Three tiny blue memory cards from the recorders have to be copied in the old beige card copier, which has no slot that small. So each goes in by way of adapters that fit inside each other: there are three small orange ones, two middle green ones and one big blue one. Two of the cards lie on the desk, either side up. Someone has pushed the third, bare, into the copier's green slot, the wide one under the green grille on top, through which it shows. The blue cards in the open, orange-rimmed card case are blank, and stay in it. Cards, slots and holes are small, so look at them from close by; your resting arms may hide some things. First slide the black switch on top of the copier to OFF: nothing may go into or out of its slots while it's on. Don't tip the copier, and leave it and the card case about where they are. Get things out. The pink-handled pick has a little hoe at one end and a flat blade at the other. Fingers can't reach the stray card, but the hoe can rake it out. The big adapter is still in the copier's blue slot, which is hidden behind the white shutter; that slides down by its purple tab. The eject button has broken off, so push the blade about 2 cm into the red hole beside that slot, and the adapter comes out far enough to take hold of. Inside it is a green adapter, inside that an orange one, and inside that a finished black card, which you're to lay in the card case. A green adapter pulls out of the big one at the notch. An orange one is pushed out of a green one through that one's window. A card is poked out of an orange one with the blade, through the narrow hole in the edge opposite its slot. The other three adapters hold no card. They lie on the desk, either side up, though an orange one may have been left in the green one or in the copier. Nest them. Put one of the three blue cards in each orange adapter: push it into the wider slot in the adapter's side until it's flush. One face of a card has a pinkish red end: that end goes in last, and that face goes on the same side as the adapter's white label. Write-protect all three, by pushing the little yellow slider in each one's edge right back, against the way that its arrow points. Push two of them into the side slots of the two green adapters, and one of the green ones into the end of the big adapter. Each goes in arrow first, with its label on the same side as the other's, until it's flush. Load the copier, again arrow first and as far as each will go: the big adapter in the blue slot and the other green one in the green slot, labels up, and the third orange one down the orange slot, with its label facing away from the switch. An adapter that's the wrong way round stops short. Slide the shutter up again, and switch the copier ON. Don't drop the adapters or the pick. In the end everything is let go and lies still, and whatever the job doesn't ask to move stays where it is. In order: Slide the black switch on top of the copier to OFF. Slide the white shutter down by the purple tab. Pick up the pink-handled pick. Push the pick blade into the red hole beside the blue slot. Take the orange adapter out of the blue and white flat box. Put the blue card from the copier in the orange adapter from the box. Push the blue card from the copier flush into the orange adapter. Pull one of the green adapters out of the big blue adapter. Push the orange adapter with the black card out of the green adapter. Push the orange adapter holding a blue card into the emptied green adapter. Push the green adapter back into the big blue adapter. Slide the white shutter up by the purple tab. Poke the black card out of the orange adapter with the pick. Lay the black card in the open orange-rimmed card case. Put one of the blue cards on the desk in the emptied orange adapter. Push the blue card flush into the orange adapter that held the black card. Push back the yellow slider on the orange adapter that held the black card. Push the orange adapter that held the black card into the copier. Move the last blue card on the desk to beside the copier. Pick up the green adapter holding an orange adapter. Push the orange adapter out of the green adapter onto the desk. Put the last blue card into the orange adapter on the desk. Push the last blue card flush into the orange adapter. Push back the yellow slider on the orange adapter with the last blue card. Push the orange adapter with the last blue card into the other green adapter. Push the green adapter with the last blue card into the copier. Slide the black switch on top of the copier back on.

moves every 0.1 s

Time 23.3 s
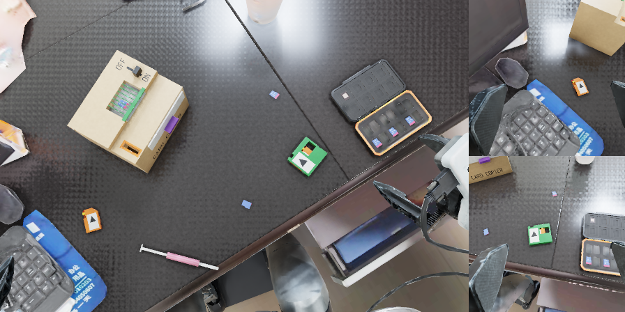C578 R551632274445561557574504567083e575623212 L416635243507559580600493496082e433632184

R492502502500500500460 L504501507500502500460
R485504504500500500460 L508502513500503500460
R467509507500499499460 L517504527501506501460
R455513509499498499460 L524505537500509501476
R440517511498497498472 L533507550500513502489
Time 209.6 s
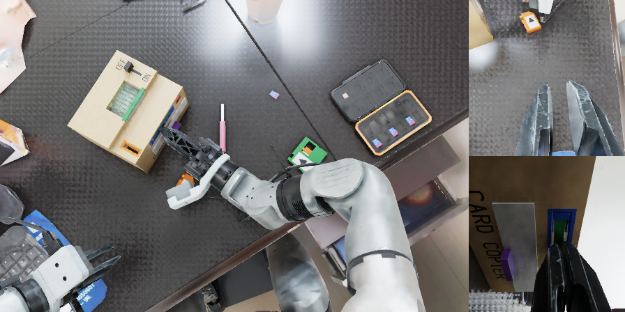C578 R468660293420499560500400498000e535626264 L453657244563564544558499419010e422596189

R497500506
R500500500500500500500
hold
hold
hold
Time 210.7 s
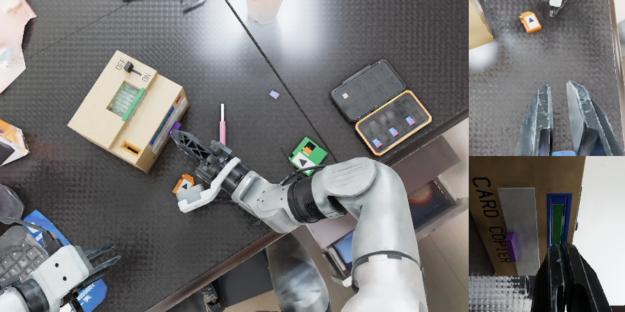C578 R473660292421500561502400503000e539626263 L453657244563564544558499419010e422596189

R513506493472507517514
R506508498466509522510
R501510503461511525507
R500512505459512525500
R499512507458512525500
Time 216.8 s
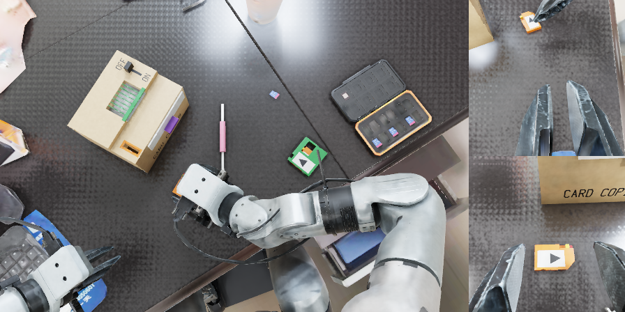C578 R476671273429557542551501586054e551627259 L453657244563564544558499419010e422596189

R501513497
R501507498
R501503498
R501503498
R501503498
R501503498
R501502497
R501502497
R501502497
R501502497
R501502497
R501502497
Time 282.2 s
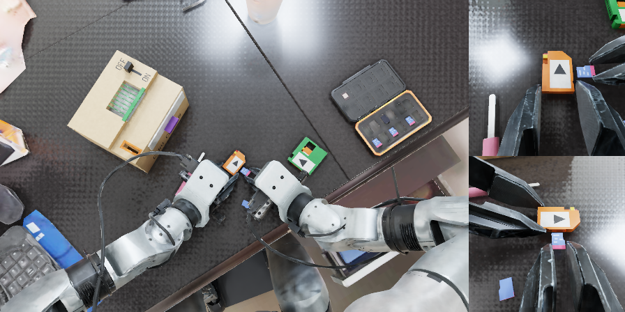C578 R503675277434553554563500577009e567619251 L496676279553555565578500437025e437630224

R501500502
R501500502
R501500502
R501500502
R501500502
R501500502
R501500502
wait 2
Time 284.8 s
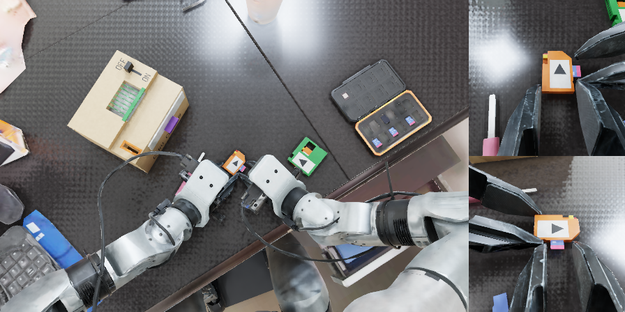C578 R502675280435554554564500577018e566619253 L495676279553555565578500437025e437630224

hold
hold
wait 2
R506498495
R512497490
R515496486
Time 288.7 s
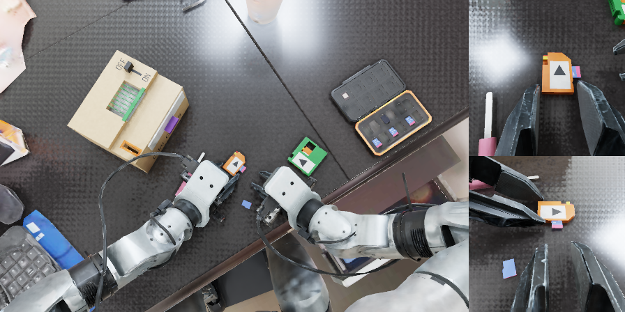C578 R507674275435554553564500577016e569616250 L496677279553554565578499437034e437631224

L502502498500500500517
L501501498
L502502502
L505501504
L504503505
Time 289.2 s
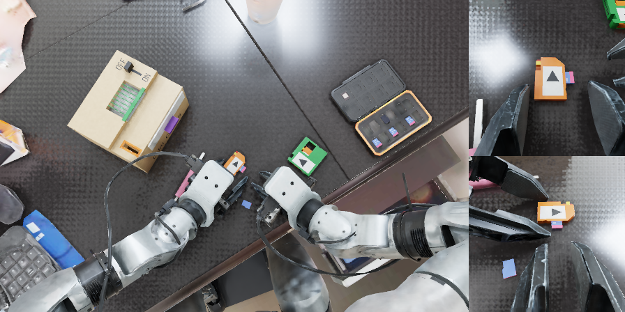C578 R507674275435554553564500577016e569616250 L498677279554554565577499436044e438632224

L502504506
L500503504
L499502503
L498502501
L498501501
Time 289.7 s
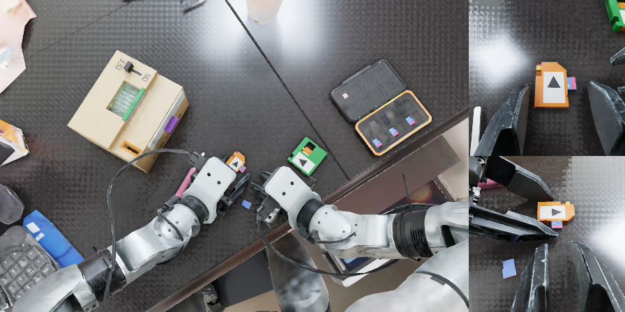C578 R507674275435554553564500577016e569616250 L498678281554554565577499437044e440632225

L498502500
L498501500
L498501501
L498502500
L498502500
L498501500
L498502500
L498502501
L498502500
L498501500
L498501500
L498501500
L498501500
L498501500
L499502500
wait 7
L498501501500499500460
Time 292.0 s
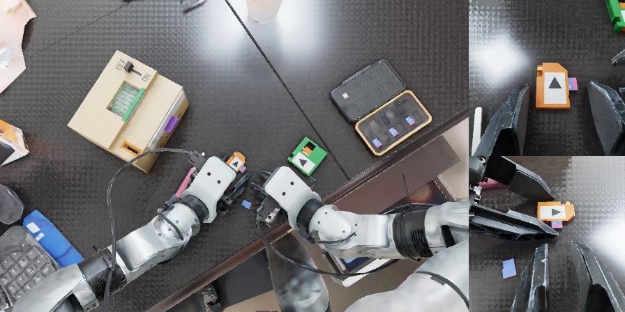C578 R507674275435554553564500577016e569616250 L498678281553554565578500437037e440632225

L497501502500499500460
L499501500500500500470
L500501500500500500475
L500501499500500500475
L500501499500500500475
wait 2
L500498499
L500495499
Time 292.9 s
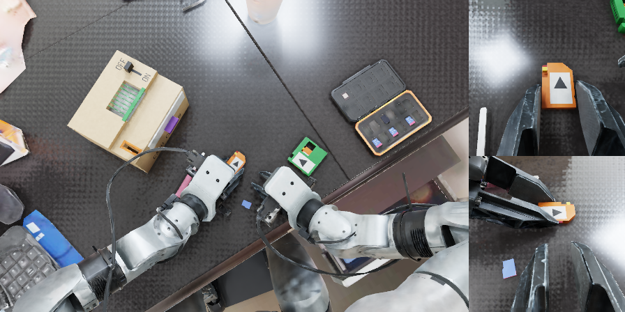C578 R507674275435554553564500577016e569616250 L498678282553554566578500437025e440632225

L500495499
L501495500
L501495501
L502495501
L502495502
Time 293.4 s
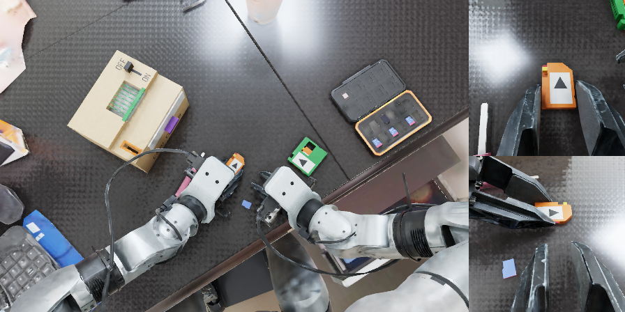C578 R507674275435554553564500577016e569616250 L497678281552555565578500437025e439632225

L502495502
L502495502
L502495502
L502495502
L502495502
L502496502
L502496502
L501497502
L501497501
L501497501
L501497501
L501497501
L501497501
L501498501
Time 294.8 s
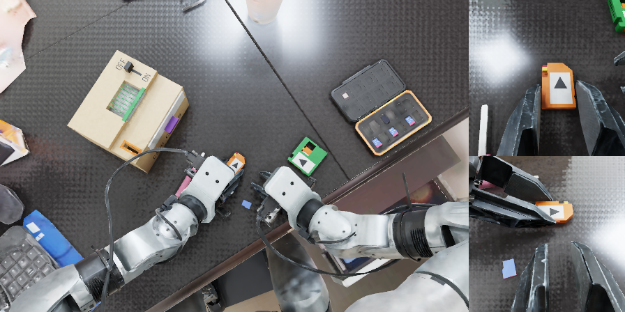C578 R507674275435554553564500577016e569616250 L498677281553554565578500437025e439631225

L501498501
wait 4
R500496499500497500500 L500494500
R499491498500494499500 L500489499
R496491493500483498513 L497489488499510500490
R493495488499473497513 L494493477499518500490
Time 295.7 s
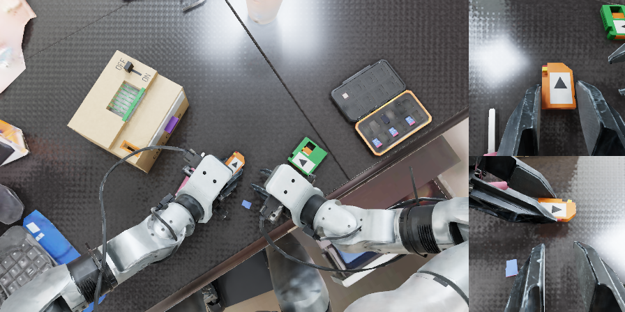C578 R506671274429554546554499584025e570613251 L496673280556554563575500434025e436629225

R492500484498463495508 L491497464499528501490
R493503482499458493500 L495499455500535500490
R494504481499455492500 L494501457501534500490
R496504481499455491500 L495503461500530500490
R498505484499460492500 L495508475500520501490
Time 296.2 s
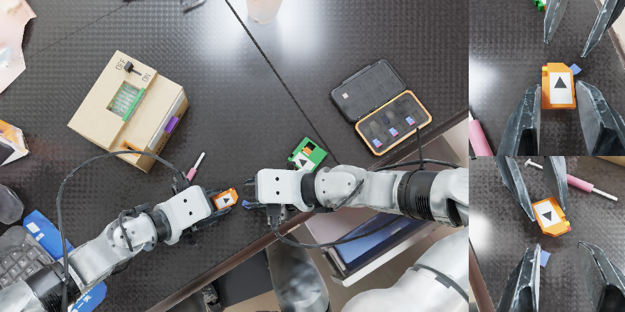C578 R502670266420560495493499600029e567608257 L494672264578553533540499408025e429623221

R498506486499466493500 L496513485500511501490
R500509493499478495500 L497512493500505501490
R501510498500487497500 L497509495
R501507502501494498500 L497506497
R500503504 L498505497
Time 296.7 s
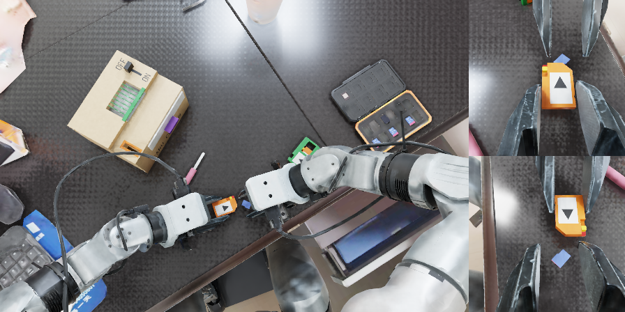C578 R501674262428564473466501594029e562610260 L493674262580552528533500406025e429623220

R500500504 L498505497
R499499504 L498505497
R499499505 L497505497
R499499504 L497505497
R499499504 L498505497
R499499505 L497505497
R499498505 L497505498
R499498505 L497505497
R499498504 L497505497
R499498504 L497505498
R499498504 L497505498
R499499504 L497505497
R499498505 L498505497
R499499504 L498505497
R499499504 L498505497
R499499504 L498505497
R499499504 L498505497
R499499504 L498504498
R499499504 L498504498
R499499504 L498504498
R499499503 L498503499
R499499502 L499502499
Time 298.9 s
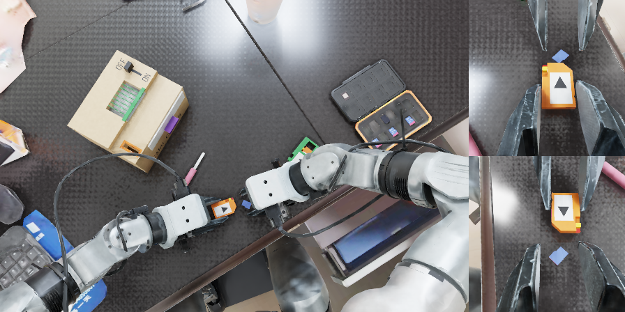C578 R502674263429565473465501594029e562610260 L493675262580553528533499406025e429623220

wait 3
R497500500500501501500
R494500499500502500500
R493500498
R493500497499502500500
R495500498
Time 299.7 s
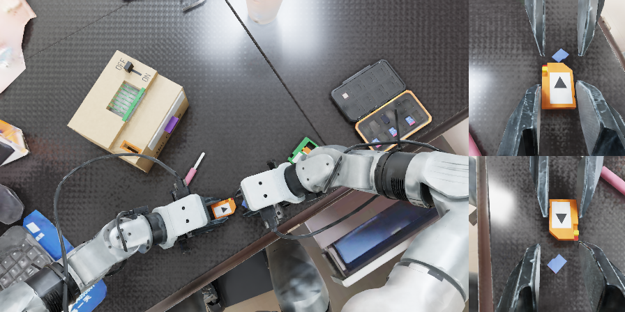C578 R500674263429565474466500594029e562611261 L493675262580554527533499406025e429623220

R497500499
hold
hold
hold
R498500499
R496500498
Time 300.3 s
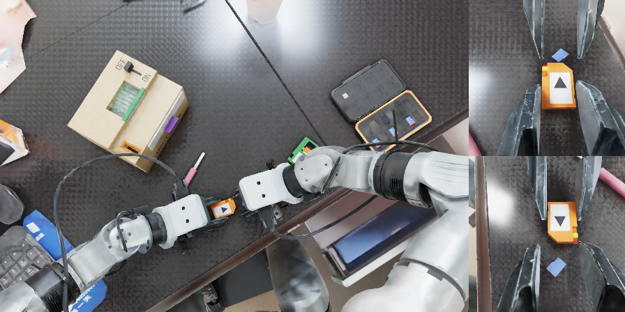C578 R499674263428565474466501594029e561611261 L493675262580554527533499406025e429623220

R495500497
R495500497
R495500498
R495500497
R496499498
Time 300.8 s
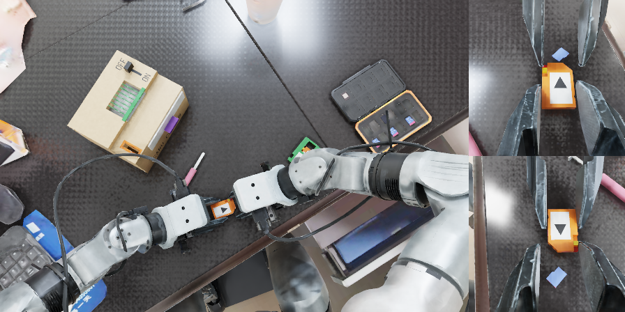C578 R497674262428565474467501594029e561611261 L493675262580554527533499406025e429623220

R496499497
R495499497
R495500497
R495500497
R496500497
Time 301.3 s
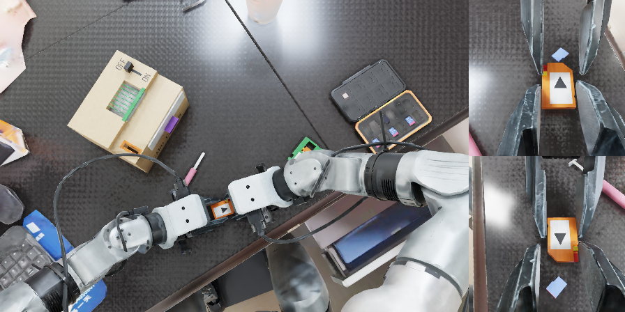C578 R495674261428565474467501594029e560612262 L493675262580554527533499406025e429623220

R497500497
R498499498
R499499498
R500499499
R502499499
R504499500
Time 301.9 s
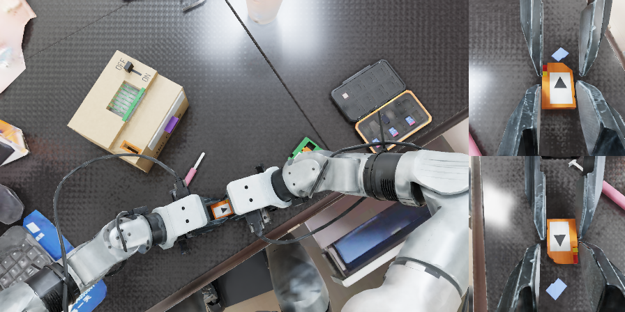C578 R495674261428565475467500594029e560612262 L493675262580554527533499406025e429623220

R506500501
R507501501
R507501501
R507501501
R507501501
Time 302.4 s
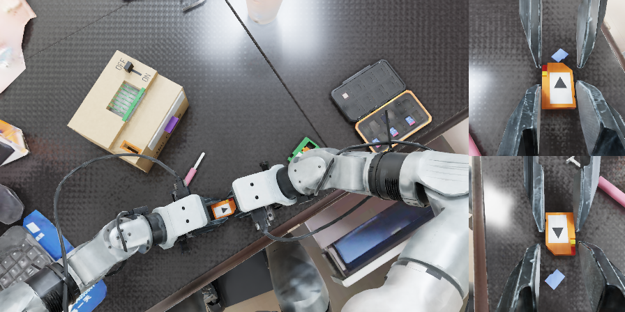C578 R497673262428564475467500594029e561611261 L493675262580553527533499406025e429623220

R507501500
R506501500
R505501500
R504501499
R503501499
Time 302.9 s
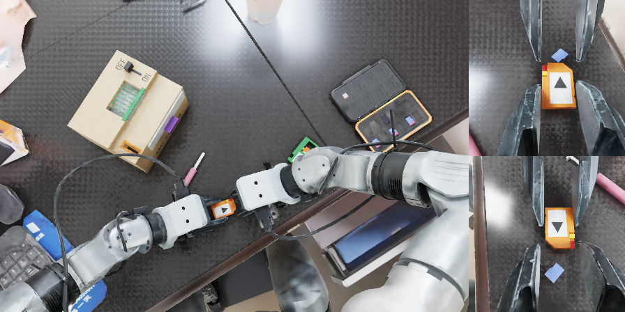C578 R498673263428564475467500595029e561611261 L493675262580553527533499406025e429623220

R503501499
R502501498
R502501498
R502501499
R502501499
R502501499
R502501499
R502501499
R502501499
R502501499
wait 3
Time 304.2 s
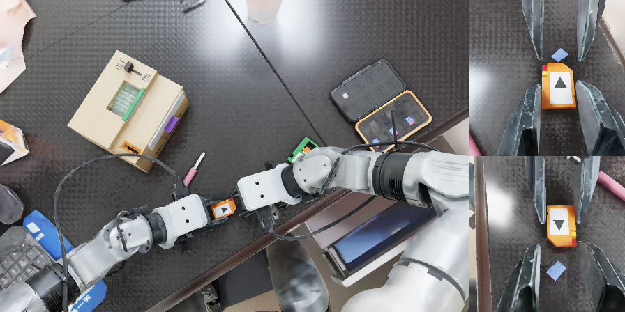C578 R498673262428564474467501594029e561611261 L493675261580554527533499406025e429623220

hold
R503500501
R507500502
R506500502
R503500501
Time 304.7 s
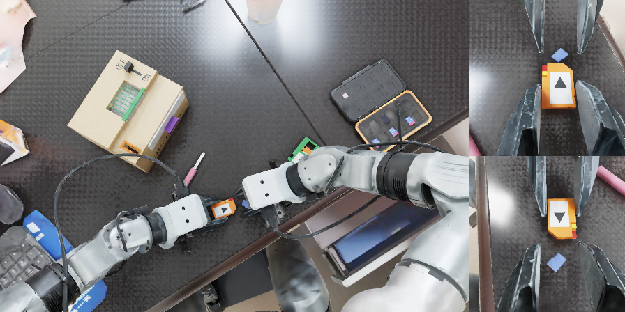C578 R500674263428564474467501594029e562610261 L493675261580554527533499406025e429623220

hold
hold
R497501498
R495502497
R496502497
R497501498
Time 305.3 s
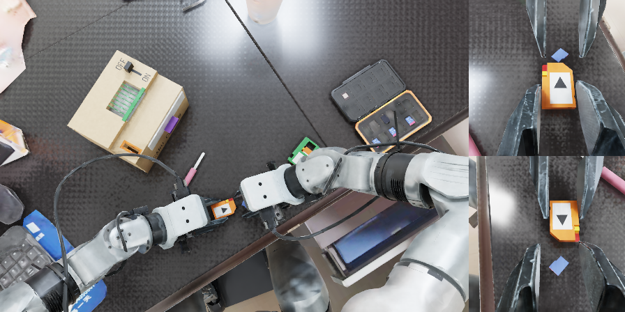C578 R499674262428564474467501594029e562611261 L493675261580554527533499406025e429623220

R498500499
R498500499
hold
hold
R498500499
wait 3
R498500500
R496500499
R495499499
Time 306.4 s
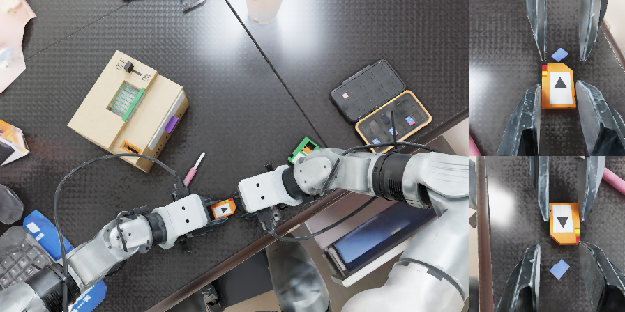C578 R499674262428565474467501594029e561611261 L493675261580554527533499406025e429623220

R495499499
R493498498
R492498498
R493498497
R493497497 L502498500
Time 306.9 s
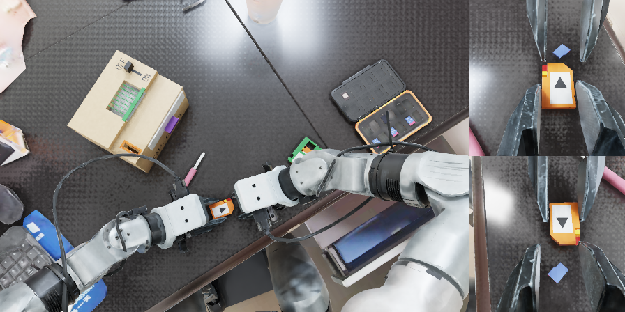C578 R498675262429566475467501595029e561611261 L492675262579555528534499406025e429623220

R492496496 L502498500
R491496496 L502498500
R491497496
R493498497
R493498497
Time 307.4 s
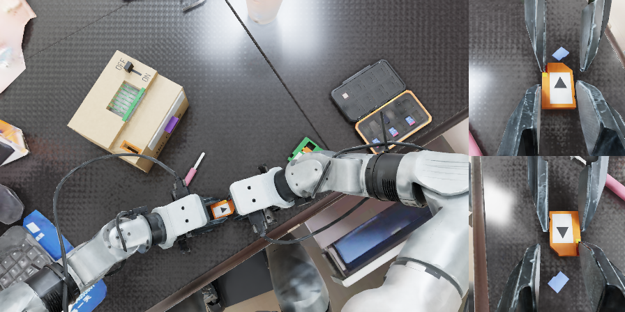C578 R496675261429566475467500594029e560612262 L492675262580554527533499406025e429623220

R492497496
R491497496
R492496496
R493496496 L502499500
R493495496 L502499500
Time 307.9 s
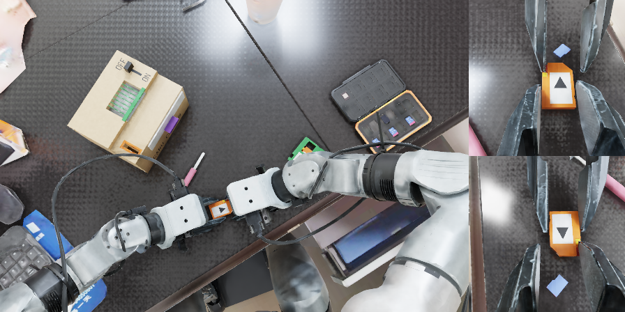C578 R495675261430567475467500594029e559612262 L492675262579555528534499406025e429623220

R495495496 L502499500
R497495497
R499495498499499503500 L502499500
R500496499
R501497499
R502497500
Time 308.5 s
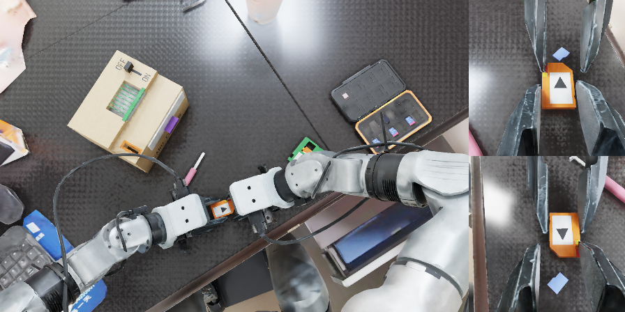C578 R496674261429566475467500594029e560611262 L493675262580554528533499406025e429623220

R503498500
R503498501
R504499502 L498501500
R505499502 L498501500
R504500502 L497502500
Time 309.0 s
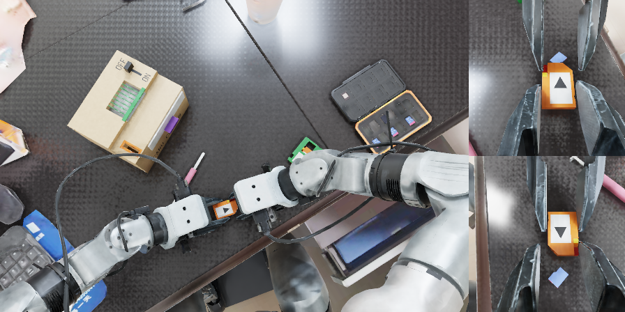C578 R497674262428564474467500594029e561611261 L493674261581553527532499405025e429623220

R502500501 L496502501
L496503501
L496503501
L496503501
L495503501
L495503501
L495503501
L496503501
L496503501
L496503501
L496503501
L496503501
L496503501
L496503501
L496503501
L496503501
L497502501
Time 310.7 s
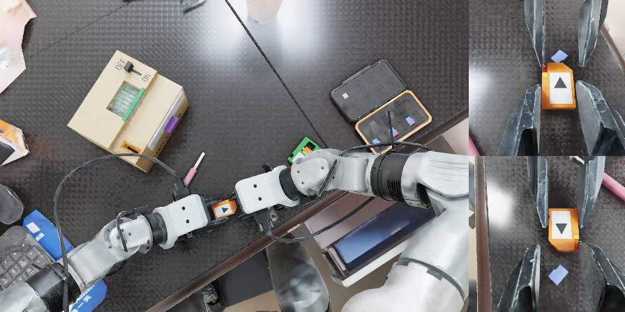C578 R498674262428564474467500594029e561611261 L493675262580553527533499406025e429623220

hold
hold
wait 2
R507497503 L500492500
R515494505 L500485500
R516488506500508502500 L498476502501507505490
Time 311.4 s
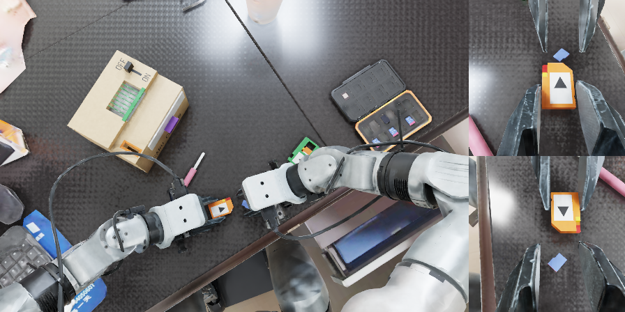C578 R501673263428565475468500595029e563610260 L492672262579555527532501405025e428620221

R513484504500516504500 L496471503503515510490
R504488501499529508493 L489475505504526517490
R496494499499538510493 L485483505504532522490
R493501498499539511495 L480489507506536525490
R496503500499536509500 L476492508506535527490
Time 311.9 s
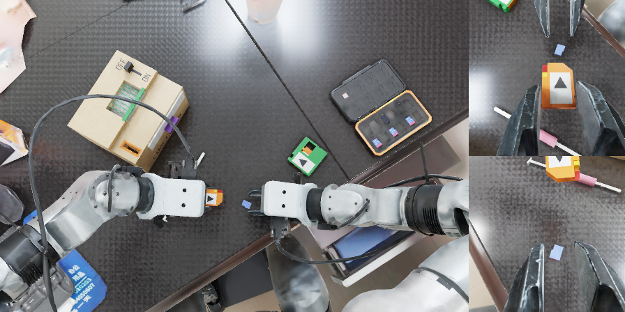C578 R504671264419558507507499600022e569608254 L487662265569572504494511401025e429609229

R497509500499524506500 L475491509508536526490
R498512499499514504500 L475490511509536526490
R499510499500506501500 L474489513512536525490
R502506499 L473487514515536523490
R501502497 L473486515518536521490
